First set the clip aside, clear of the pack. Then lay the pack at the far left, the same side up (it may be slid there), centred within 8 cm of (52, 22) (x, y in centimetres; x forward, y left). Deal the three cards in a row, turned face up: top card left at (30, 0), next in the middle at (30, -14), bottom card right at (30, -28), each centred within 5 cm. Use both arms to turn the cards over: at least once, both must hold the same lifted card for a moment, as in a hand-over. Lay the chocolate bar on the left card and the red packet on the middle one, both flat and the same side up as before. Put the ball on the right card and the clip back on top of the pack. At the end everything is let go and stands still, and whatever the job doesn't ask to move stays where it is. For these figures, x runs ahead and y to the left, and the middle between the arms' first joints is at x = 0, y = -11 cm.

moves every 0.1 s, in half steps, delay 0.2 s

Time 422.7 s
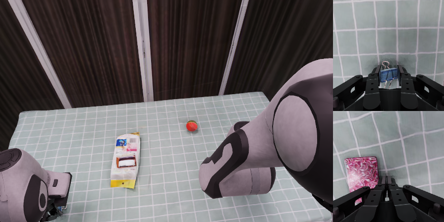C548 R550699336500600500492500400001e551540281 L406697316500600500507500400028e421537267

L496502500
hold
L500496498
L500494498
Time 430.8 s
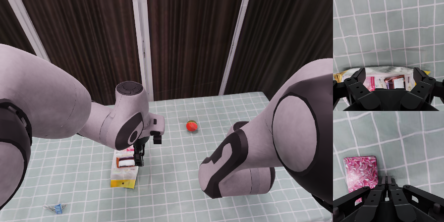C548 R549699336500600499492499400001e551540281 L475683359500600500498500400085e438543281

L511510517
L511510517
L511510517
L511510517
L511510515
L509508511
L506506504
hold
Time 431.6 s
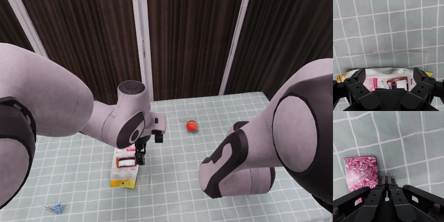C548 R549699336500600499492499400001e551540281 L476684361500600500498500400085e439544282

L496498498
L494494498
L492494497
L494494498
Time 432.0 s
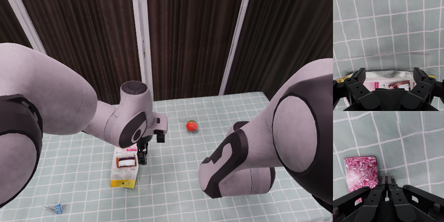C548 R549699336500600499492499400001e551540281 L477685361500600499498499400085e440545285

L492494497
L492494497
L492494497
L492494497
L492510497
L494528498
L494552496
L498574498
L498574500
L498566502
L484542505
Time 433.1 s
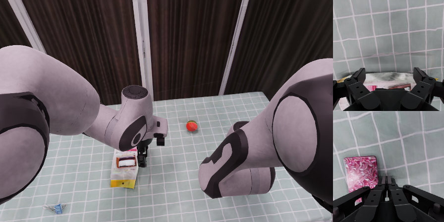C548 R549699336500600499492499400001e551540281 L477692360499600499498499400085e440547288

L473518510
L463504512
L455496513
L451496511
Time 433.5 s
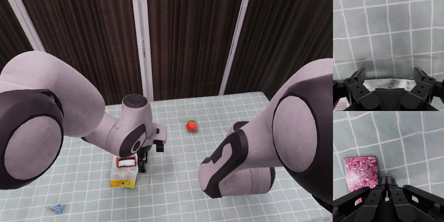C548 R549699336500600499492499400001e551540281 L475698360499600498500498400085e441550292

L447496506504506498500
L438496504504506498500
L426496501504506498500
L416496496504506498500
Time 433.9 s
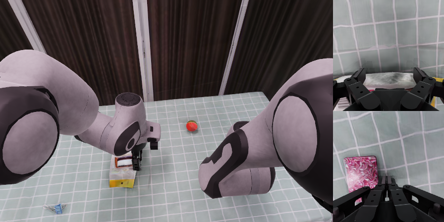C548 R549699336500600499492499400001e551540281 L469698362499600498500498400085e438550293

L410494494504506498500
L408492494504506500500
L410488492
L412486492
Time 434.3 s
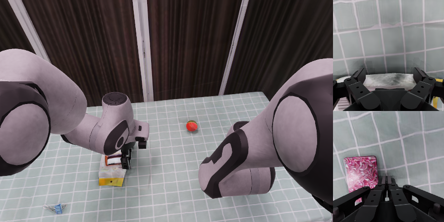C548 R549699336500600499492499400001e551540281 L458699364500600498498498400085e435550294

L414482490504506498500
L414482490504506498500
L412480490504506498500
L412480490
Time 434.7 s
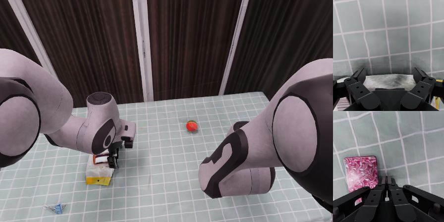C548 R549699336500600499492499400001e551540281 L446700365499600498497498400085e430550294

L414480490
L416480490
L419480488
L418480490504504498500
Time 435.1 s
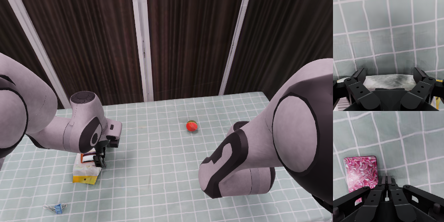C548 R549699336500600499492499400001e551540281 L434700366499600498496498400085e426550294

L420482491
R500500500500500500540 L420482495
R500500500500500500540 L420482497
R500500500500500500540 L432482499
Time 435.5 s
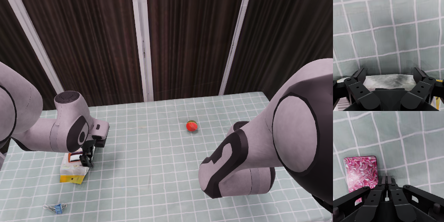C548 R549699336500600499492499400002e551540281 L422700367499600498494498400085e422550294

R500500500500500500540 L442482500502502498500
R500500500500500500540 L478476501
R500500500500500500540 L510472497
R500500500500500500526 L520442495
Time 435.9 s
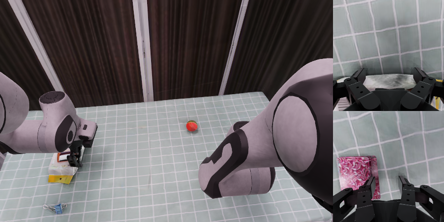C548 R549699336500600499492499400054e551540281 L413699367498600499494499400085e419549293

R500500500500500500514 L520414493
L517406491
R501500518 L511396491
R502498534 L509400487
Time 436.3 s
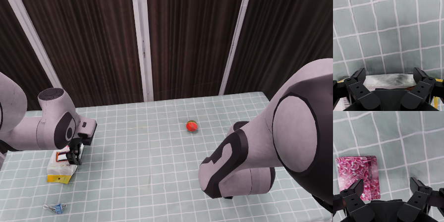C548 R549699336500600499492499400080e551540281 L414694368498600499494499400085e420547290

R501498538 L511422483
R503498548 L511444481500502494500
R503502548 L513462479500502494500
R503504548 L514474477500502494500
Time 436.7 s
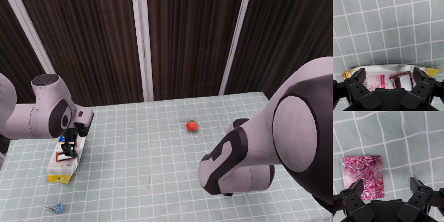C548 R549697339500600500492500400080e551540281 L413683369497600499494499400085e421543283

R503508544 L514478477500502494500
R503512538 L514478477500502494500
R504516534 L514480477500502494500
R504520530 L514480477
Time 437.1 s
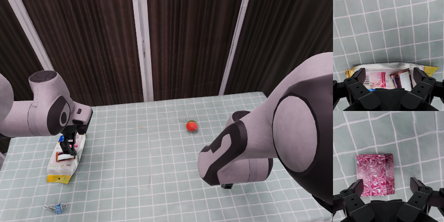C548 R549695344500600500492500400080e551540281 L413681369498600500494499400085e422542281

R504520530 L514480477
R504522532 L514482477
R504520528 L514482477
R504522524 L514482477
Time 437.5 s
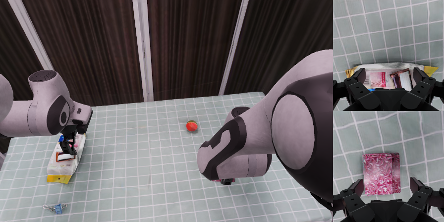C548 R549695347500600500492500400080e551540282 L413681369498600500494499400085e422542281

R505522518 L514482477
R505522514 L514482477
R505520512 L511484479
R505520510 L507486482
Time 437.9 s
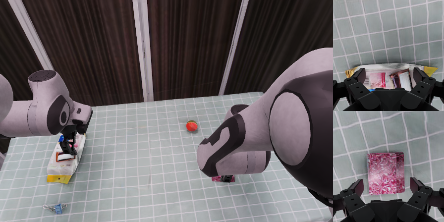C548 R549695348500600500492500400080e551541283 L414680369499600499494499400085e422542280

R505518510 L505492488
R503516508 L502498494
R503514508 L502502498
R503512508 L502504500
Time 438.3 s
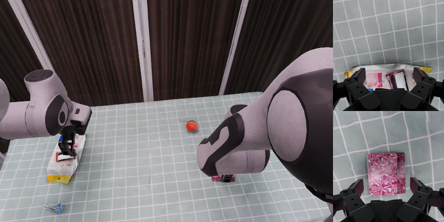C548 R549696349500600500492500400080e551541284 L415678367500600500493500400085e422540278

R503512508 L502504500
R503510508
R503510508
R504508506
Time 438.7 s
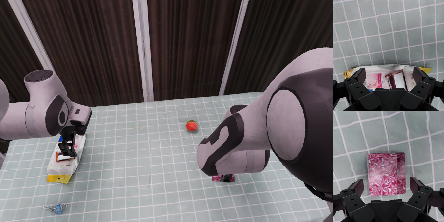C548 R549696349500600499492499400080e551542285 L415678366500600500493500400085e423540277

R504506504
R504504504
R504504502
R504502502
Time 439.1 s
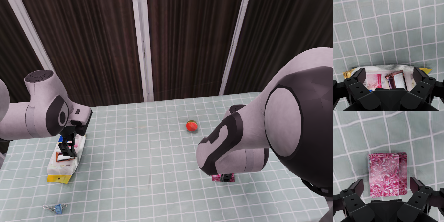C548 R549697349500600499492499400080e551542286 L415678366500600500493500400085e423540277

R504502502
R504502502
R504502502
R504502502
hold
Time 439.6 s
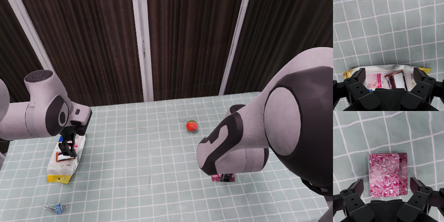C548 R550697349500600499492499400080e551542286 L415678366500600500493500400085e423540277

hold
hold
hold
hold
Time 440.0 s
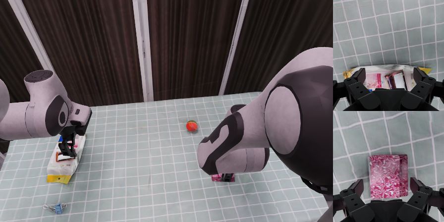C548 R550697350500600499492499400080e552542286 L415678366500600500493500400085e423540277

hold
R496502502
R498506504502504500500
R498508506
R498510506502508500500
R498512506502510500500
R497512508502512500500
R498508506502510500500
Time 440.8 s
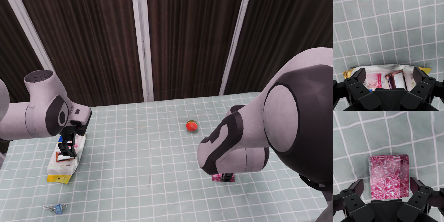C548 R550698350500600499491499400080e552543287 L415679366500600500493500400085e423540277

R498506506500508500500
R498502504500508500500
R498500504502506500500
R498500502502506500500
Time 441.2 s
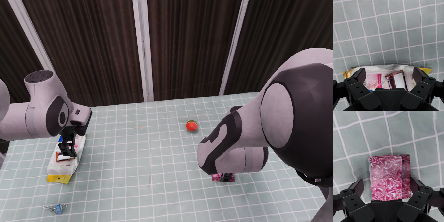C548 R550700351500600499489499401080e552544289 L415679366500600500493500400085e423541278

R498500500502506500500
hold
R498500500502506500465
R498500500502506500465
R498500500502506500466
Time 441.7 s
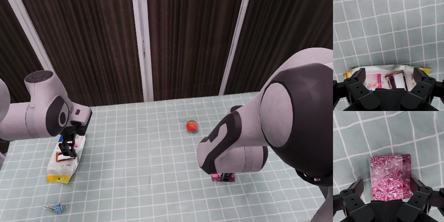C548 R550700351500600499489499401079e552544289 L415679366500600500493500400085e423541278

R498500500502504500481
R498500500502504500493
R498500500500504500493
R498500500500504500493
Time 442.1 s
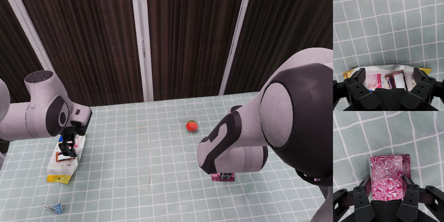C548 R551700351500600499488499401053e552544289 L415679366500600500493500400085e423541278

R496500498
hold
hold
hold
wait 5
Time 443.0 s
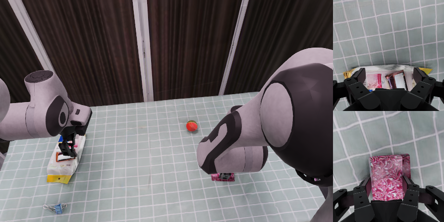C548 R550700351500600499487499401053e552544289 L415679366500600500493500400085e423541278

hold
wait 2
R500474498 L512496495499500492500
R500450498 L523492490499500484500
R488422497500500504490 L537486482500500472500
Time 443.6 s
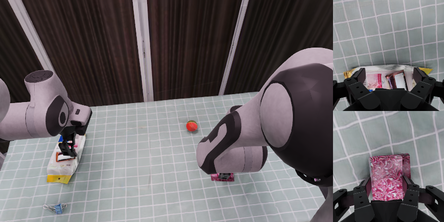C548 R550700351500600499487499401053e551543288 L415679366501600500494500400085e423541278

R476396494499498510490 L550480475498498464500
R476398492501498512490 L542478471498500468500
R469404488502494524490 L544470465498498466500
R463418481502492536490 L551462461499498460500
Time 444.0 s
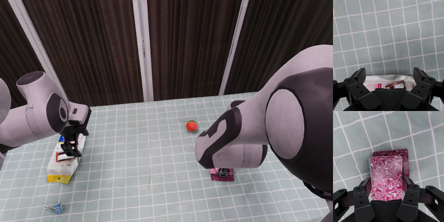C548 R547692352496600499485499401053e551541282 L422679366517599500495501400085e423540277

R454430475501490546490 L559456458499498454500
R446438474503488548490 L561454454499498452500
R437438478503488550490 L561456452499498450500
R431438481504488552490 L564458450499498450500
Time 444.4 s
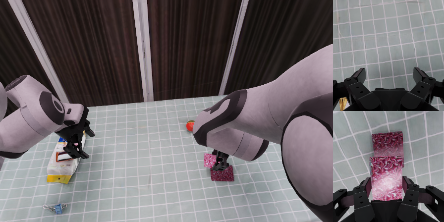C548 R540683351476597500486497401053e550537273 L430676363539592501497502400085e422540276

R427434487504488554490 L564460448499498450500
R428432493506490557490 L564460446499498450500
R430432495506490557490 L564460446499498450500
R430432495508490557490 L562462444499498450500
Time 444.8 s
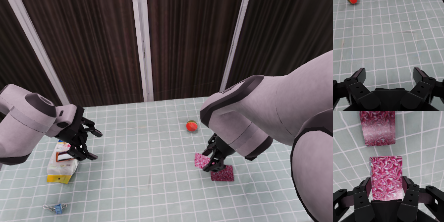C548 R529677348453588498491493401053e551536269 L440671359563578502499503400085e421539275

R430432495508490557490 L562464446499496450500
R430432495508492557490 L560466446499496450500
R430432497508492557490 L560468448500496448500
R430434497508492559490 L560472448498498448500
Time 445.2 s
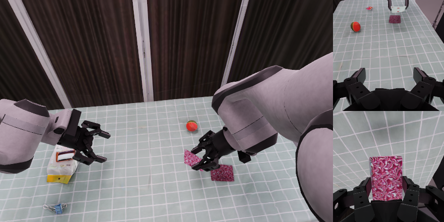C548 R518670346431572498496492400053e552536269 L450666354581559504502504400085e420540275

R432438499508492559490 L559476452498498446500
R432444501508492559490 L559478454498498446500
R434448504506492559490 L561480456496496444496
R434450504506492559490 L561480456496496444500
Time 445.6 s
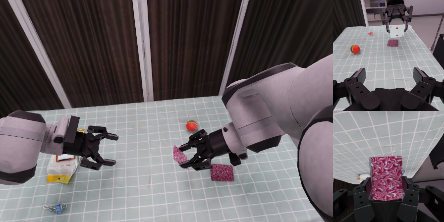C548 R507661344414551497500493400053e552537271 L460661349593536505504504400085e418541278

R434452504506494559490 L561480460496496446495
R436452504508494559490 L558482466498498448500
R440452504508494555490 L566484470497498462500
R446456504507496551490 L570486475498500474500
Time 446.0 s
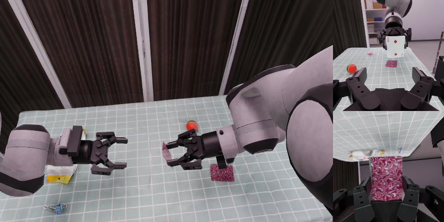C548 R497655342404526494504494400053e553539278 L469658345599511507507502400080e415545285

R459466507507496539490 L559486480497500486500
R473474508506498528490 L556484480499502492500
R485478509507498520490 L550484479498502496500
R491478509507500517490 L548488479
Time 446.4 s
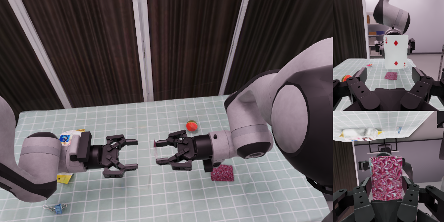C548 R489651342401508493507496400053e553542286 L477657345600502508508501400080e414548290

R493476510507500515490 L544492479
R493478508507500513490 L540496477
R496480506507500511490 L528498476
R498482506505500510490 L526498478
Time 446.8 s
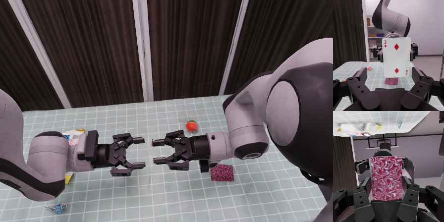C548 R488650342400504493507496400053e553543288 L483656346600500508508501400080e416548290

R500484506505500508490 L524498478
R500484506505500508490 L528498478
R500484506505500508490 L530498478
R500484506505500508490 L526498478
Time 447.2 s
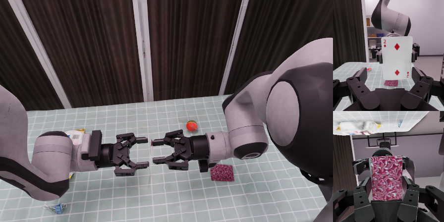C548 R488650342400504492507497400053e553543288 L485656346600500508508501400080e417548290

R500484506505500508490 L520498477
R502488506505500508490 L514498477
R502494506504500504490 L510498477
R500498504 L507498478
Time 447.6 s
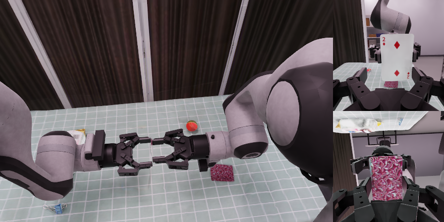C548 R488648342400501492508498400053e553543288 L487656346600500508508501400080e417548290

L505496484
L501494492
L498492498
L496492502
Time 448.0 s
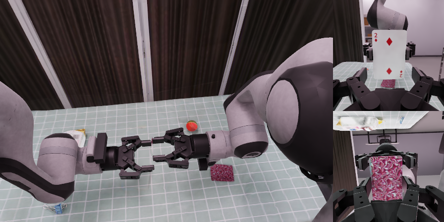C548 R488648343400501492508499400053e553544289 L489657343600500507507500400080e418547290

L496492502
L496492502
L496494500
L496494500
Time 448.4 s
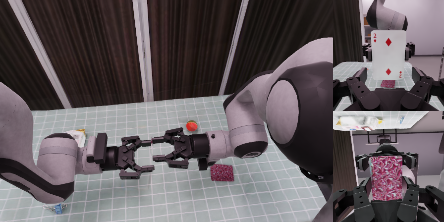C548 R488648343400500492508499400053e553544289 L489657343600500507507501400080e418547290

L498496500
L498496500
L498496502
L498496502
L498496502
L498496502
L498496502
L498496500
L498496500
L498496500
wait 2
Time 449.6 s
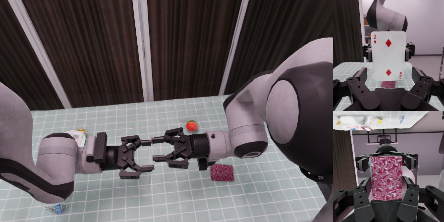C548 R488648343400500492508499400053e553544289 L488656343600501507507501400080e418547289

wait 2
L498500500498500498465
L498500500498500498465
L498500500498500498466
L498498502498500498480
